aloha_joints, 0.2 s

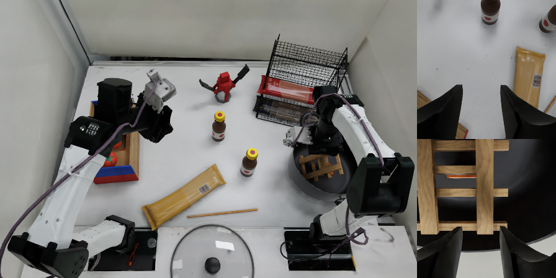R joints 1 91 73 -72 9 -89, 275 -362 125, -1 -17 -99, 100 0 -1, 38. L joints -18 64 78 -52 22 18, 264 161 293, 56 -59 -58, -73 -69 0, 40. Camera -155 46 951, 49 -1 -87, 0 -100 1
[-0.322, 1.126, 1.368, -0.912, 0.386, 0.309, 0.46, 0.020, 1.580, 1.272, -1.263, 0.162, -1.551, 0.44]

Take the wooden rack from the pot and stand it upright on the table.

[-0.322, 1.126, 1.368, -0.912, 0.386, 0.309, 0.46, 0.009, 1.591, 1.235, -1.203, 0.133, -1.563, 0.43]
